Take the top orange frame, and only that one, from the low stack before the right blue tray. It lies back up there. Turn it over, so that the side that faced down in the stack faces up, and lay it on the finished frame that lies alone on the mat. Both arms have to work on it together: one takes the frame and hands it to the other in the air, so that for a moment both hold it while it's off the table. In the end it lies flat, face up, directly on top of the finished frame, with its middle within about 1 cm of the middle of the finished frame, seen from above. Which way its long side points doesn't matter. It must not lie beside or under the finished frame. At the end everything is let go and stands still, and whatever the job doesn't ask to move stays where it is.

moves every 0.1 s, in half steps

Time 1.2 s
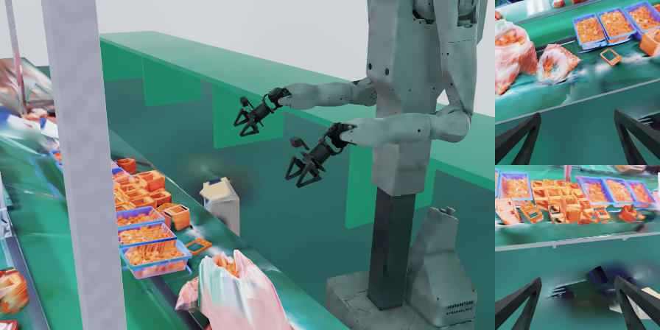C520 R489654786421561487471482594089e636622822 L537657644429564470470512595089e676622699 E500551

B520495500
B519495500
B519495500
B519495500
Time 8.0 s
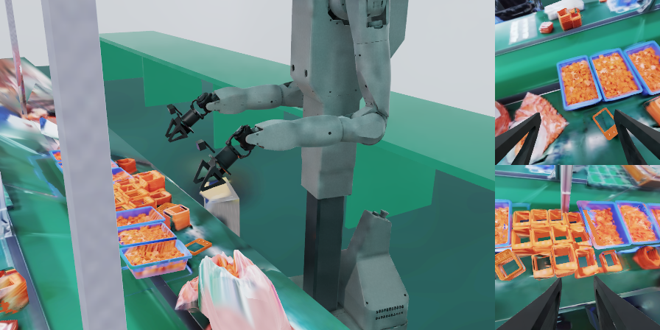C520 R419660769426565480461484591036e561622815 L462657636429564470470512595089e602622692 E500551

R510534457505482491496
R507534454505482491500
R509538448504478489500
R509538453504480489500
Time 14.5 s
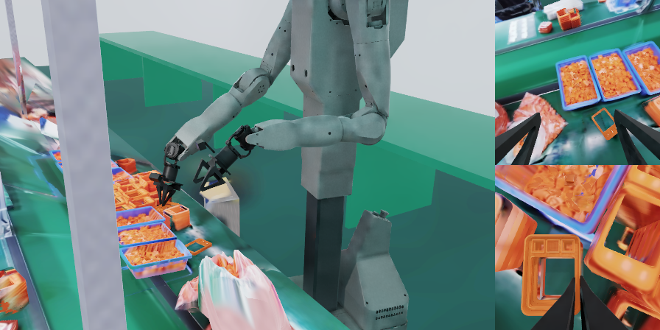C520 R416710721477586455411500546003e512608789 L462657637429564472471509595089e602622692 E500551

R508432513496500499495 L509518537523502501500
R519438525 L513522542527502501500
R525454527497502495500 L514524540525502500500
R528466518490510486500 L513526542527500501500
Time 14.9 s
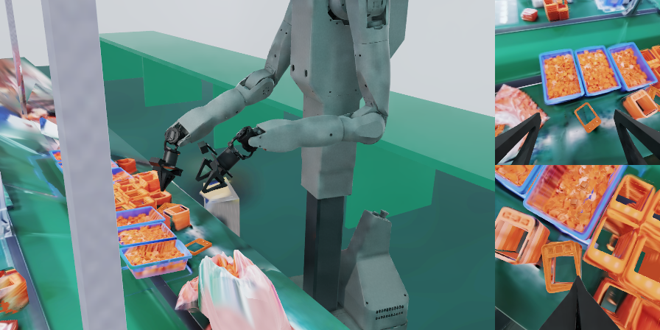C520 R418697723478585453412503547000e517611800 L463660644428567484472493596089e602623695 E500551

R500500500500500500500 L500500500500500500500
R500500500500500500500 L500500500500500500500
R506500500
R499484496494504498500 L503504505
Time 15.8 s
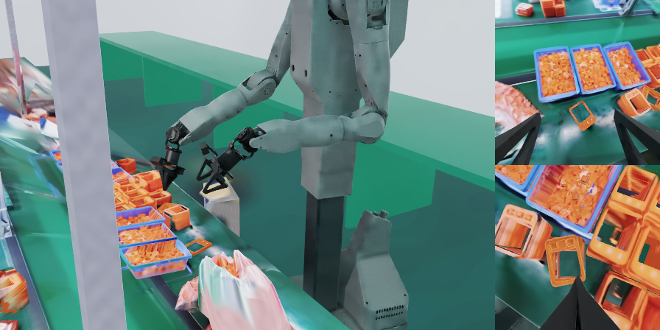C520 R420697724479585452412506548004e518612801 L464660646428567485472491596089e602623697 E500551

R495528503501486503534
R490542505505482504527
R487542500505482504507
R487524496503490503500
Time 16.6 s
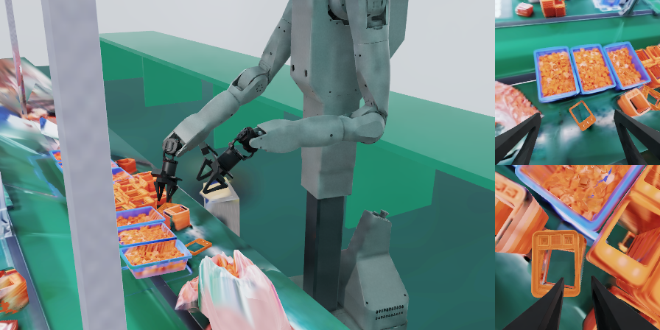C520 R418709724484586451406502533033e509607792 L464660646428568485472491596089e602623697 E500551

R493512489
R496512488
R497512489502498501500
R500512487
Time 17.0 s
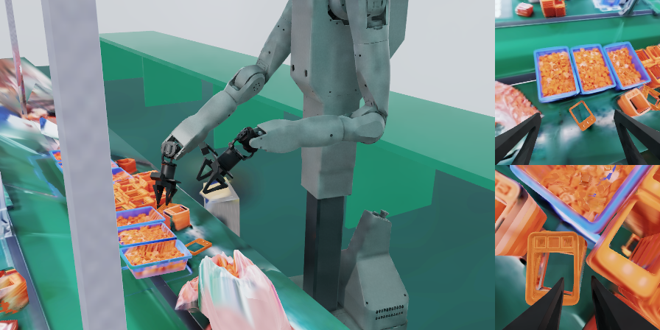C520 R417712722486586451405502532033e506604787 L464660646428568485472491596089e602623697 E500551

R497510489501498503500
R496506492
R497500495
hold
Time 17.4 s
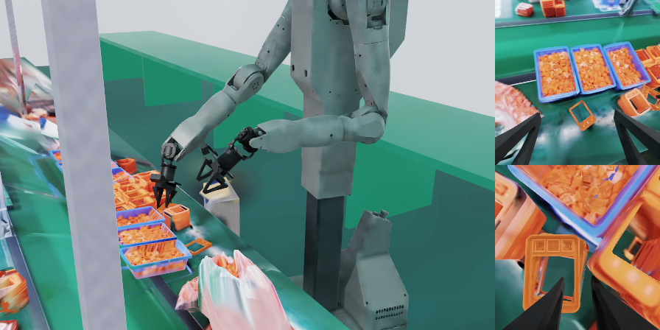C520 R417713721485586451405501531033e505603784 L464660646428568485472491596089e602623697 E500551

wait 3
R500504500
R500506500
R499502497500498500467
R499498497500498500467
R499496496498500499481
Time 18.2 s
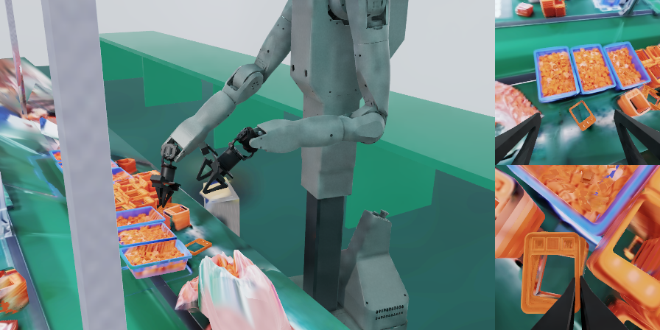C520 R417714722485586451405501531006e505602784 L464660646428568485472491596089e602623697 E500551

R499498497498500499495
R500502500500500500495
R501498498500500500495
R501474503 L503506509506500500500
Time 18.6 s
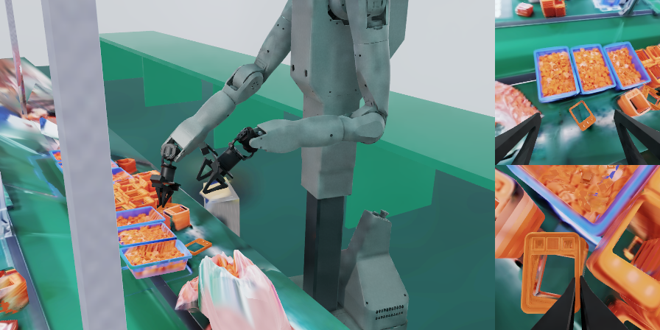C520 R416713721485586451405501530006e505603785 L464660646428568486472490595089e602623697 E500551

R504454512 L506510521515500501500
R507432517498500499495 L508514528521500501500
R518440533497504495495 L509520537523502501500e508500507
R523454533497504495495 L508520534521502501500e512500502
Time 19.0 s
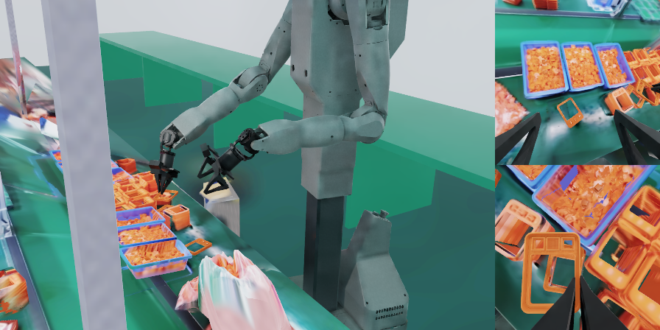C520 R417698721485585450405502531006e510608798 L464662651426568495473476593089e602623699 E500551

R525464521490510486495 L510524533523502499500
R526466511482516477495 L511526537527502501500
R528470505480518472495 L510524541529500501500
R530474499478518472495 L511526544530500499500
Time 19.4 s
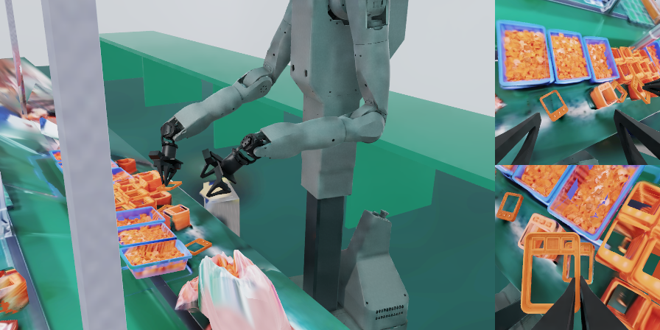C520 R421691723493580441411521540006e515610804 L466666657426567509474460588089e603623700 E500551

R534480499478520472495 L506526551532502500500e507500498
R536484499480520472495 L504524546531502502500e508500488
R545490492478518472495 L507524536530502499500
R544492487478518472495 L506524534530500499500
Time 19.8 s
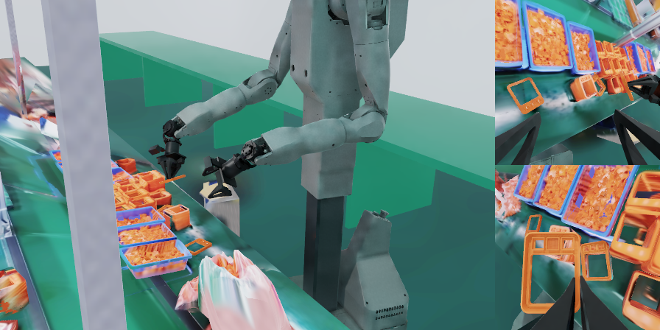C520 R426687724498572430423543547006e520613805 L467670666426562525476441577089e603623700 E500551

R544494487478518472495 L501520534529500501500e501500490
R544494487478518472495 L496518543531502502500e502500482
R544496487478518472495 L496518543530504499500
R545500483478518472495 L498520527528500499500
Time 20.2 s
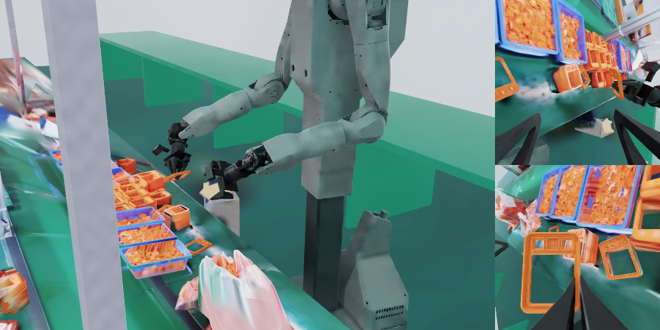C520 R433685722500560420440564548006e527616803 L468674675426555539476425562089e603623699 E500551

R546504482478518472495 L493514527529500501500e494500479
R546504482477518469495 L486510537530502504500e495500471
R545506479477518469495 L488514536529504501500
R542506480478518472495 L490516518527500501500
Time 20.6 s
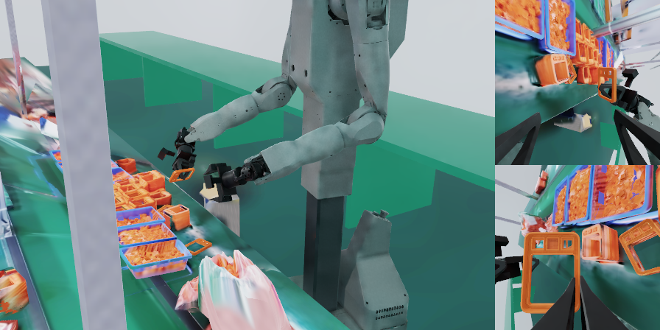C520 R439684718499547412460581543006e535618798 L466676682426544551478413544089e601623697 E500551

R543508478478518472495e540510482 L486510523529500501500e486500472
R545510479478518472495e539510483 L483508532529502501500e487498464
R539514483478518470495 L486510531527504501500
R537514483478520470495 L485512514527500501500
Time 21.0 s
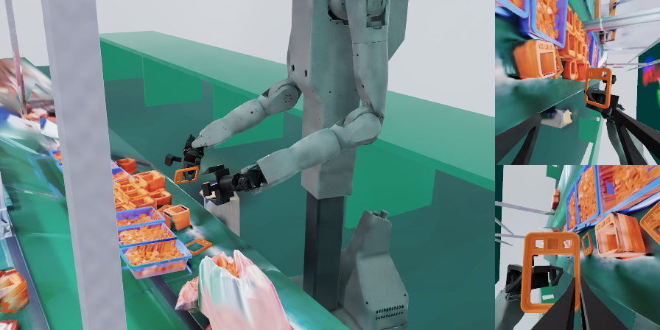C520 R446684715495532405482593533006e542620794 L463678688426531560479405524089e598623693 E500551

R537514478478520472495 L480508521529500501500e474498470
R540512475478518472495e535506482 L478506529529502501500e472496463
R536514474478518470495e530504487 L479508527529504501500
R531514483480516470495 L478508510527500501500
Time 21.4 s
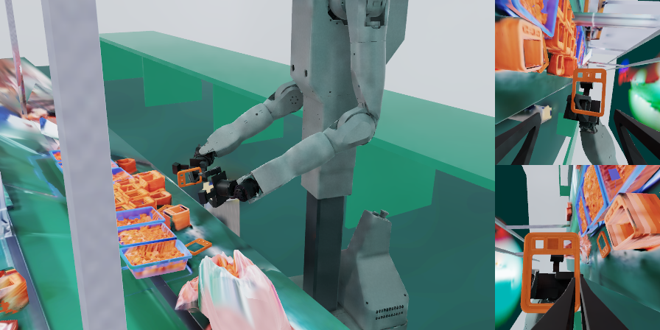C520 R451685710487518403504598518006e547621790 L460679694426517566481402503089e593622689 E500551

R516514495489512482495 L483504507516500501500e479496468
R516506489491508489495 L483502513508500501500e489494463
R511504491492506491495e504504518 L487504513
R509502490492506491495e500504525 L485504495500498500500
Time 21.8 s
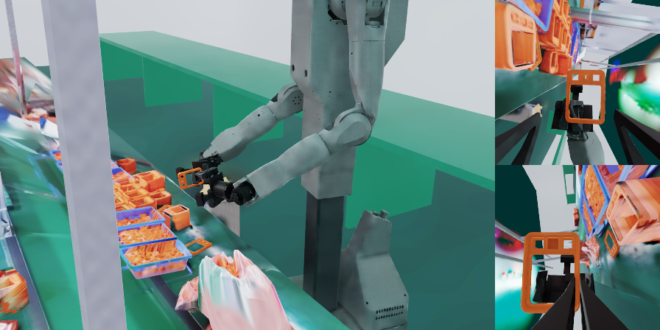C520 R454684707483512402514599509006e550621788 L457679697427511567481402496089e589621685 E500551

R509512505498502493495 L485502501502500501500
R499514515498506493495 L486502510504500499500e487494468
R504510508496506492495 L486500510e490492461
R509506499496506492495e501502523 L490506505500502500500
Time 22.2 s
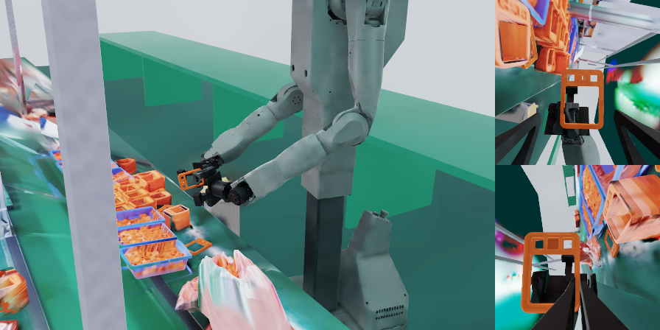C520 R453685708479510403519598506006e550621790 L455680701427509568481402492089e587621681 E500551

R510506495496504492495e498504531 L490504486
R509510503 L492500491
R494508517 Le499496485
R496506513 Le501498485
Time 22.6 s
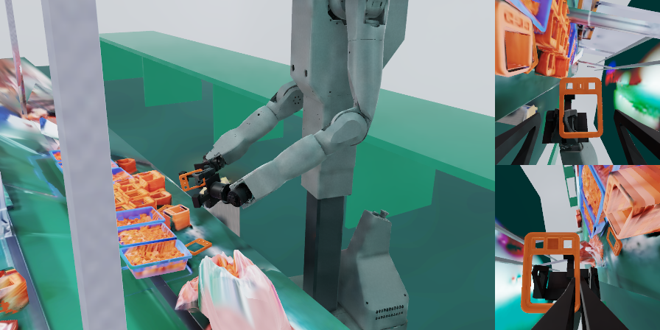C520 R455686707480509403521598505006e550621793 L454680700426508567481402491089e586620680 E500551

R501504504
L497500495
hold
hold
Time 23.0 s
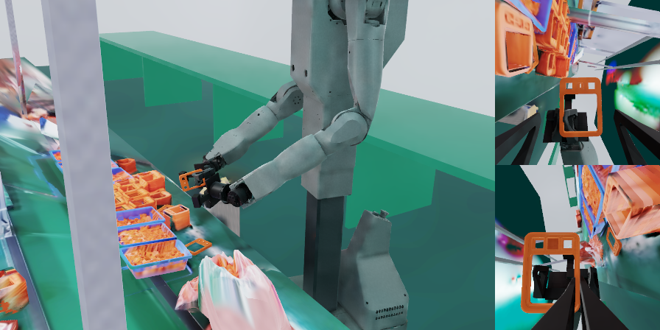C520 R455686707480510403521598505006e550621793 L454680699426509567481402492089e586620679 E500551

hold
hold
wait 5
L489500507
L479498514
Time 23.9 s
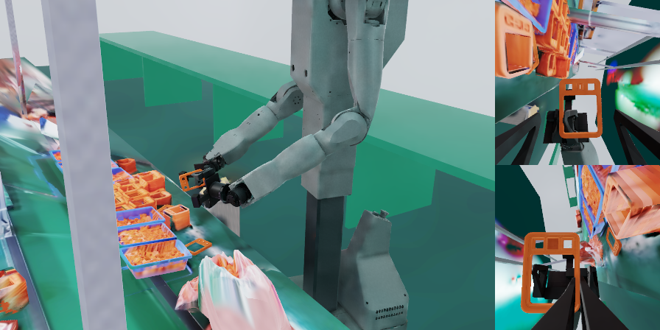C520 R455686707480510403521598505006e550621793 L454680699426510567481402493089e585620678 E500551

L470494522
L470496522500500500500e477494488
L475498525e480494485
L483500513
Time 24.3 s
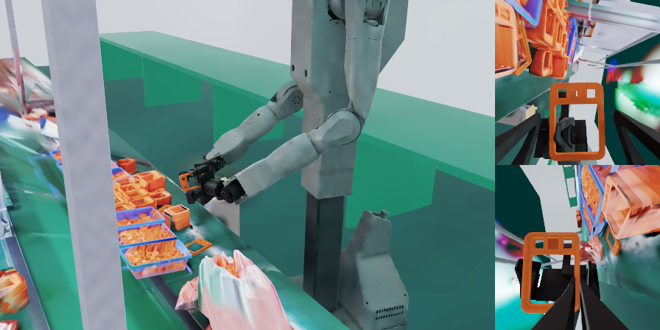C520 R455686707479510403521598505006e550621793 L449679705427509568481402493089e581619678 E500551

L485500495
L487502502498498499500
L488504511e489496488
L488502511e489494484
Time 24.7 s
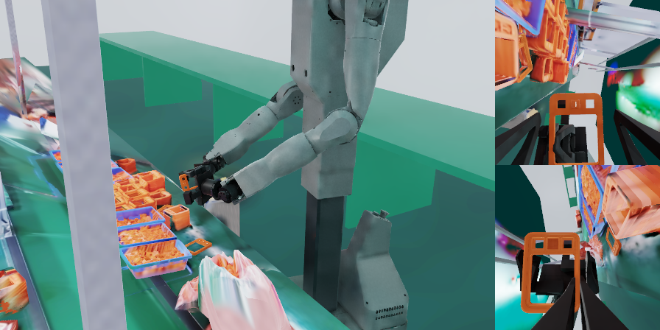C520 R455686707479510403521598505006e550621793 L446680706426510567481402493089e579619677 E500551

L491500510
L493498496
L497500495
hold
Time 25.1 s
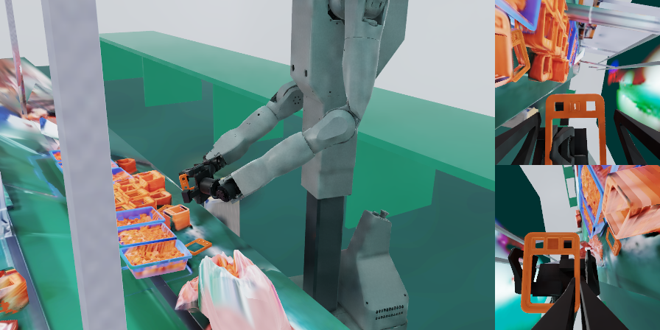C520 R455686707479510403521598505006e550621793 L445680707427510567481402494089e578618676 E500551

hold
L501502498500500500460
L500502500500500500460
L500500500500500500460
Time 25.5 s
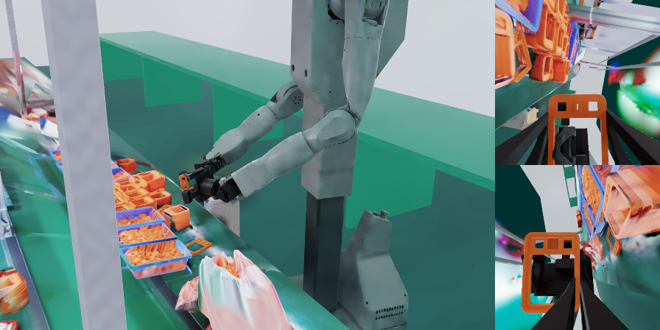C520 R455686707480509403521598505006e550621793 L445680706427510567481402494065e577618676 E500551

L500498500500500500460
L500498500500500500460
L500500500500500500460
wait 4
R500500500502500501527
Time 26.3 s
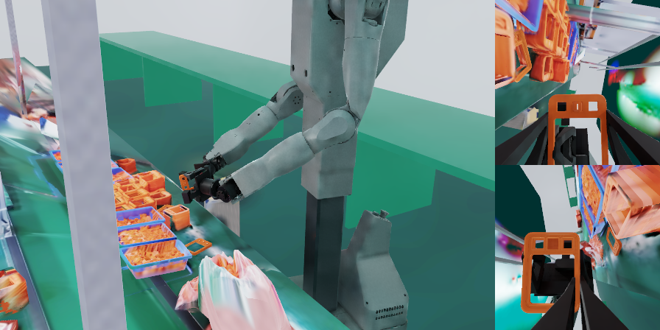C520 R455686707480510403521598505008e550621793 L445680706427511567480402494065e577618676 E500551

R500500500502500501527
R500500500500500500522
hold
R499496497
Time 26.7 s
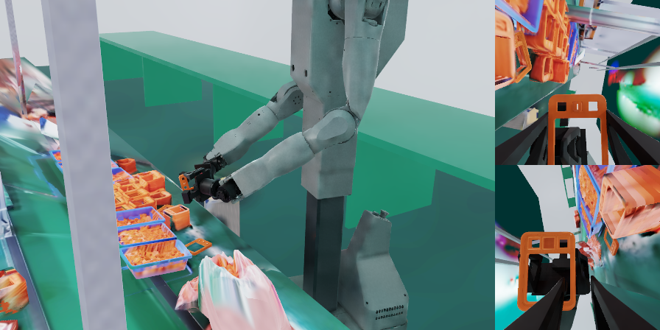C520 R455687708479511403521597506031e550621793 L445680706426510567481402494065e578618676 E500551

R499494497
R501496498
R503498511 L506502487495498496490
R506498527 L511504472488498492490
R511496550e513504557 L514502458478494489490
R513498568e515504576 L521514454470492484490
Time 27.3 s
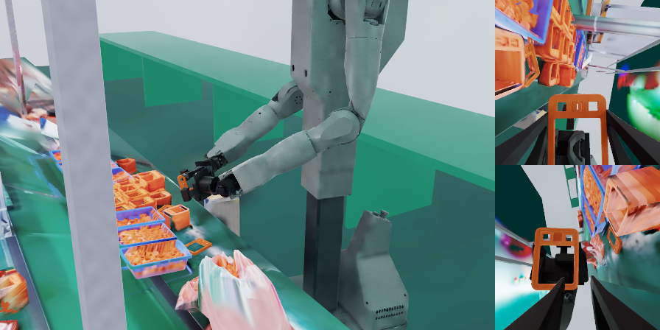C520 R456684712479508403522598504031e552622798 L445680700426523563475403505065e581618673 E500551

R515506581 L528518461466494482490e551498466
R514506580 L528516465466494482490e543496466
R514500559 L526516458466494482490
R513498544e502496564 L521512454468494483490
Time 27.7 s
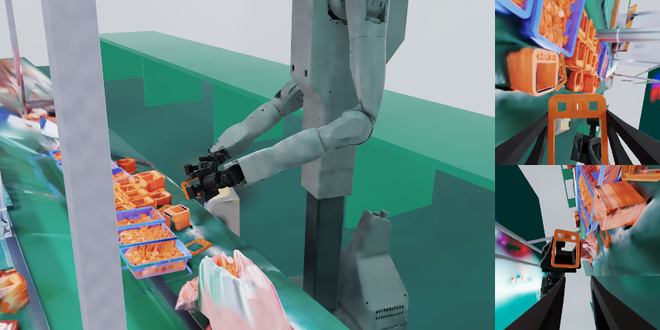C520 R458685725479510403522597505031e555622810 L450683693428546551462411526065e589618668 E500551

R510500522e489494558 L523520455466494480490
R503506516 L523520455466494482490
R491504516 L523520457466494482490
R496500505 L523522457466494482490
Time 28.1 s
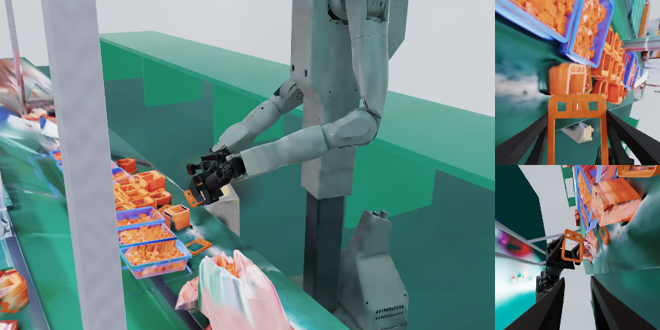C520 R460685728480511403522597506031e554621817 L454688684433566534449426543065e592617666 E500551

Re481494532 L521524456466494482490
Re475492538 L520524458466494482490e504502508
R502506507 L519524462466494482490e500504513
R483496513 L518526466466492482490
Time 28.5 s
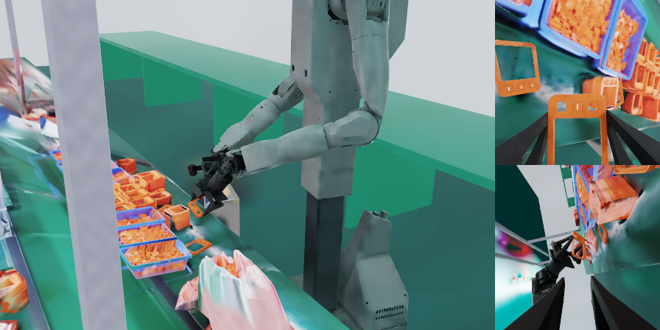C520 R460686729479511403523597506031e553621820 L458693673442581511437447557065e593617666 E500551

R497496497 L513524473468494483490
R508500490e477490532 L509524473468494483490
R508502494e474490535 L505522472468494483490
R497502508 L498520468465494484490
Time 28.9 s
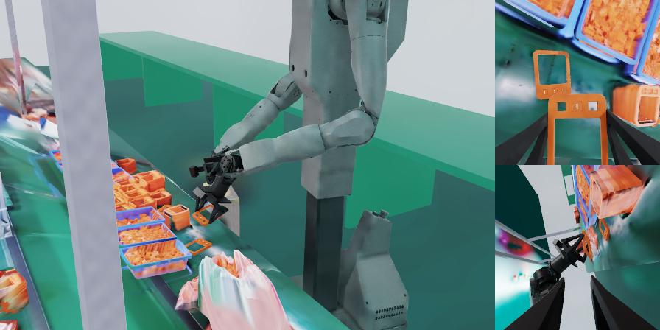C520 R462686726481510402523597506031e550620823 L463700666454588489429470564065e590618668 E500551

R480496516 L494518468465494484490
L493518477472494484490
R513504492e480492523 L491512489482496490490e470506532
R511506491e479490525 L488508492487498496490e477506530
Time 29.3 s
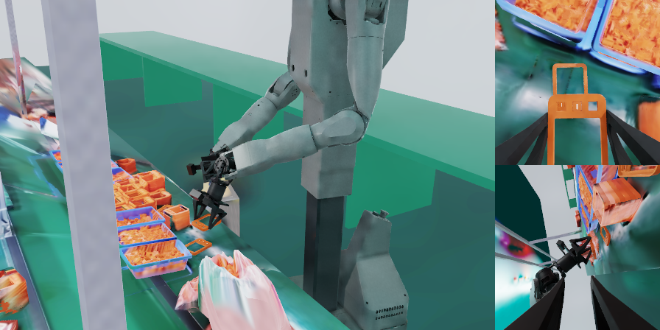C520 R462686726480510403523597506031e548619826 L462703661462588471425489565065e584618671 E500551

R503504503 L491512497491498495490
R482494511 L497516495494498494490
R493496502 L494512492493498496490
R508502494e481492519 L489506490492498497490
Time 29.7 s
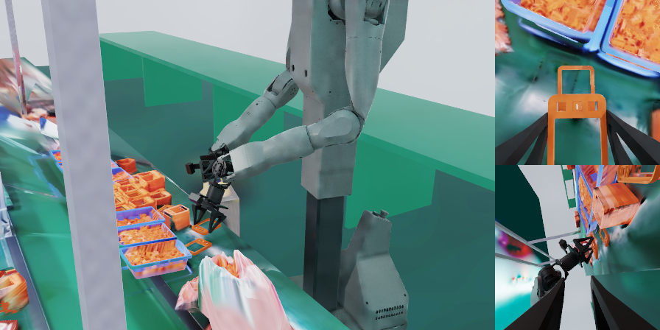C520 R459685728479511403522597506031e546618828 L462706659466588467423495564065e581618674 E500551

R510504495e480492521 L488504492492498497490e482502523
R503504503 L491506495492500497490e485504527
R487496506 L494504506
L499504508
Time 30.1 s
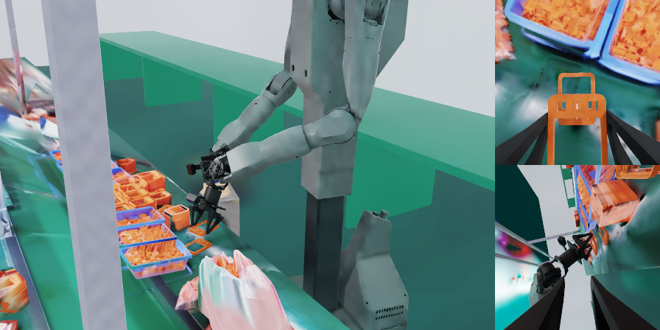C520 R459685728479511403522597506031e545617829 L460707658467587463423498564065e578618676 E500551

R506502496 L501502504
R507504498
R504502499
hold
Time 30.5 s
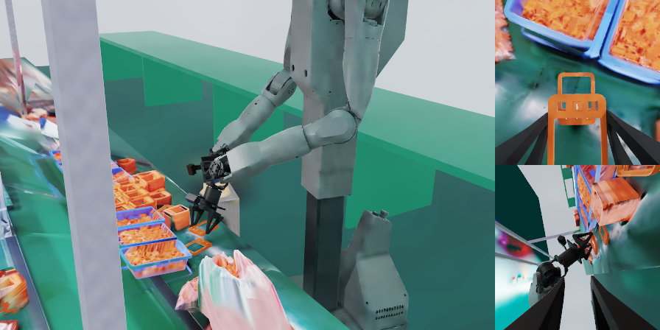C520 R460686728479511403522597506031e544617830 L460707658467587463423498564065e578618677 E500551

hold
hold
hold
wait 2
L491510489
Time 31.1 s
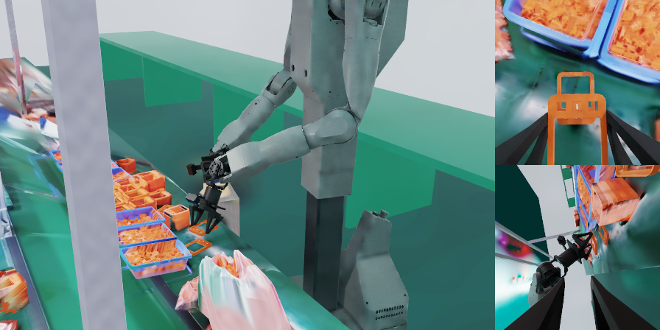C520 R460686728479511403522597506032e544617830 L461707658467587463423498564065e578618677 E500551

L482520477
L478526470
L471518472
L474516477e465494511
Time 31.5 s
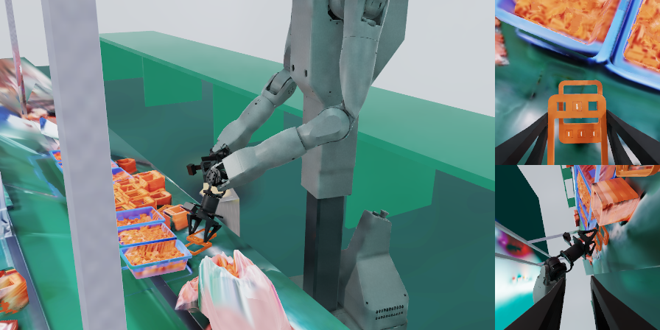C520 R460686728479511403522597506032e544617830 L458713653468587463423499564065e573617677 E500551

L480514485e470496515
L488508498
L495508496
L493510496502500501490
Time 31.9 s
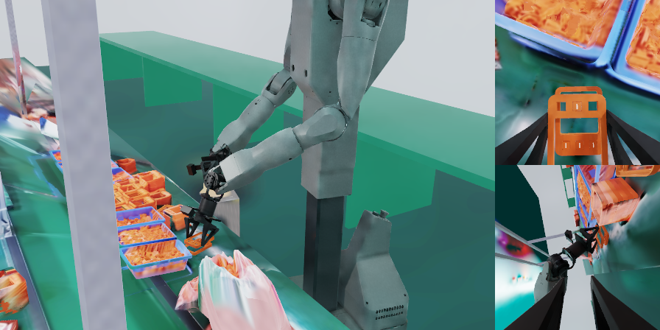C520 R460686728479511403522597506032e544617830 L457716652468587463423499564065e569617679 E500551

L492510493
L492510493
L491510495
L491508497
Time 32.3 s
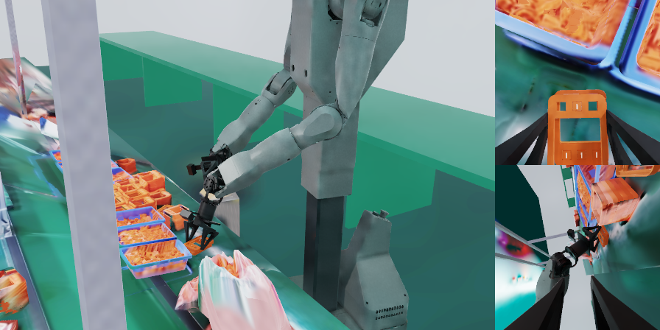C520 R460686728479511403522597506032e544617830 L456718651468587464423499564065e567616679 E500551

L492502497
L492498497
L494498498
L496498499
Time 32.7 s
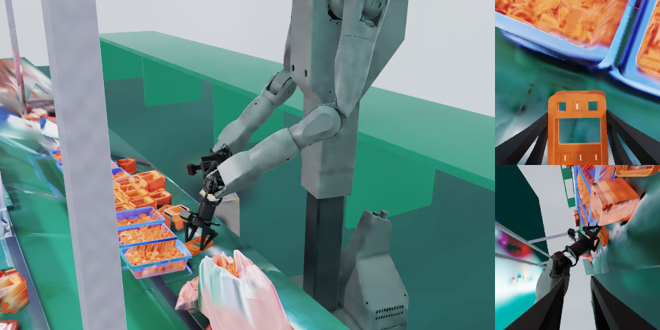C520 R460686728479511403522597506032e544617830 L456719651468587464423498564065e566616679 E500551

hold
L496498499
hold
L498500499500498500520
L498500499500498500520
L500500500500500500518
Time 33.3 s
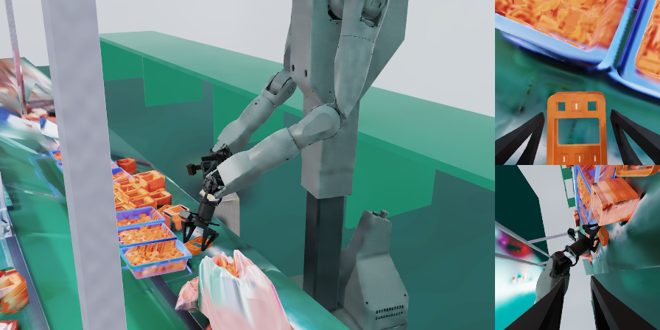C520 R460686728479511403522597506032e544617830 L455719651468587463423498564082e565616679 E500551

L500500500
hold
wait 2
L508482507
L514464515
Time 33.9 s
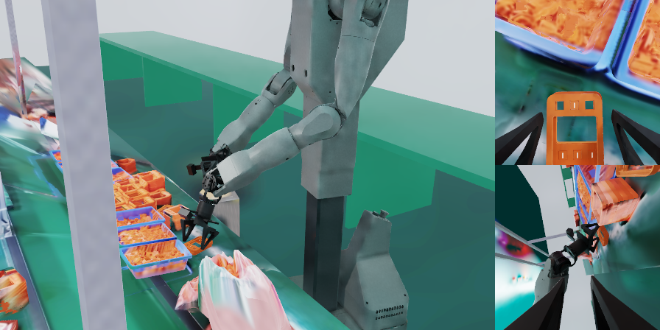C520 R460686728479511403522597506032e544617830 L454715652467587463423498564083e567616679 E500551

L518440529
L539438530
L545446523
L537454521e558516528
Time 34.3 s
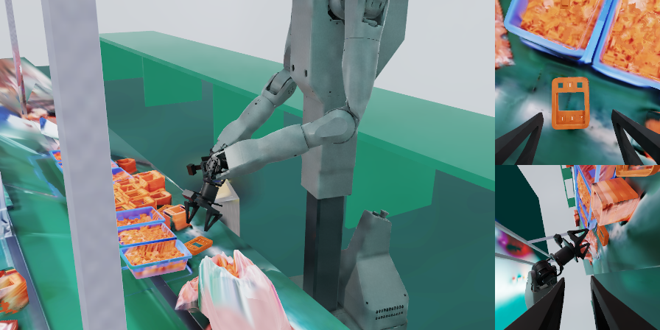C520 R460686728479511403522597506032e544617830 L458702658466587464424498565083e578619679 E500551

L518474515e530512531
L513496506
L506510521
L501504511
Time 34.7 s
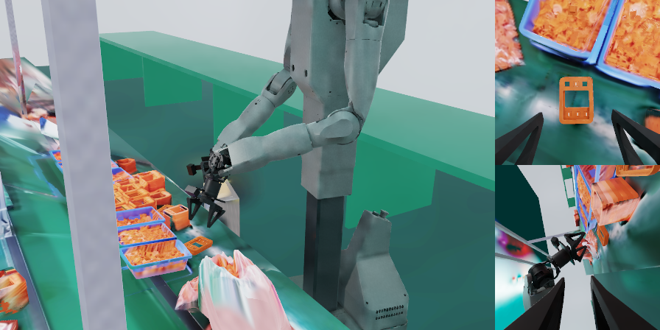C520 R460686728480511403522597506032e544617830 L460699657467587462423498564083e581620681 E500551

L503504505
L503504505
L501502504
L503502503
L501502503
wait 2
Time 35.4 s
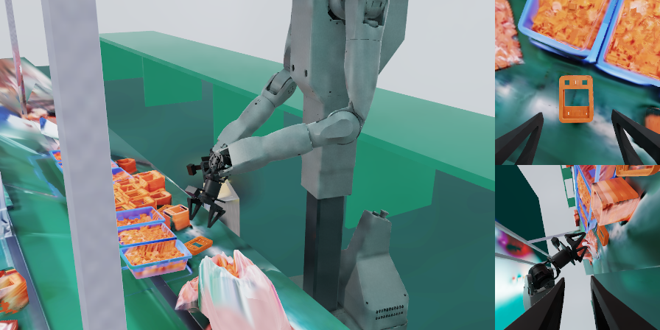C520 R460686728480511403522597506032e544617830 L461700657467587463423498564083e581620682 E500551

hold
hold
hold
hold
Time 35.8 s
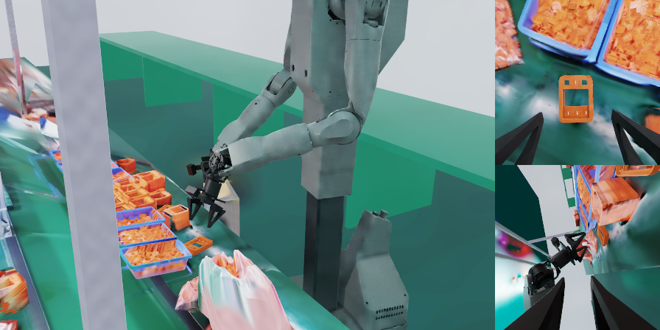C520 R460686728480511403522597506032e544617830 L461700657467587463423498564083e581620682 E500551

hold
hold
hold
hold
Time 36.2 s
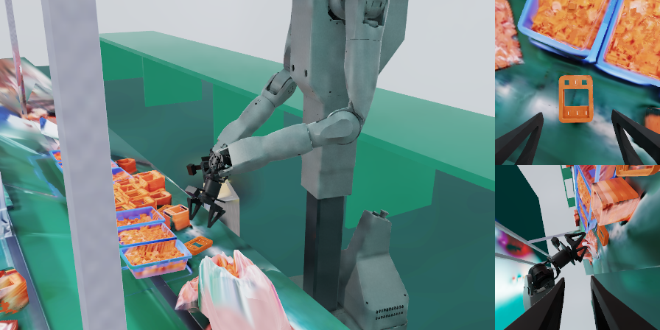C520 R460686728480511403522597506032e544617830 L461700657467587463423498564083e581620682 E500551

hold
hold
hold
hold
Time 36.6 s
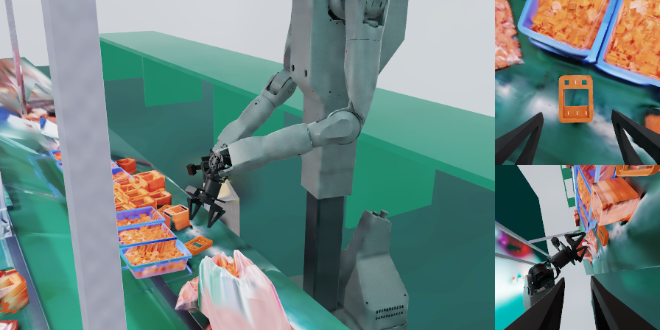C520 R460686728480511403522597506032e544617830 L461700657467587463423498564083e581620682 E500551

done
